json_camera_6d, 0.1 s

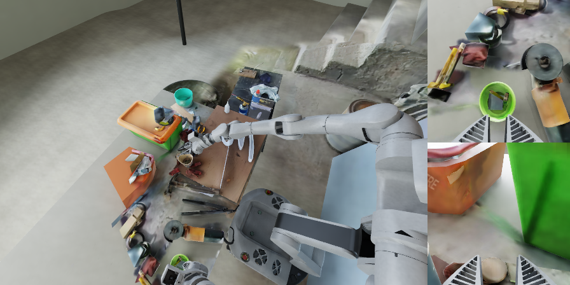R -212 66 1110, -82 37 44, -6 -82 58, 40. L -107 462 640, -32 38 87, 37 -79 48, 18. Camera 1007, 0 -52 -85
{"right": {"position": [-0.212, 0.066, 1.110], "rotation": [-0.570, -0.444, -0.692, -0.064, -0.815, 0.576], "gripper": 0.040}, "left": {"position": [-0.107, 0.462, 0.640], "rotation": [-0.875, -0.472, -0.110, 0.368, -0.794, 0.483], "gripper": 0.018}}

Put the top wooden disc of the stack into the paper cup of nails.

{"right": {"position": [-0.212, 0.066, 1.110], "rotation": [-0.570, -0.444, -0.692, -0.064, -0.815, 0.576], "gripper": 0.040}, "left": {"position": [-0.107, 0.462, 0.640], "rotation": [-0.875, -0.472, -0.110, 0.368, -0.794, 0.483], "gripper": 0.019}}
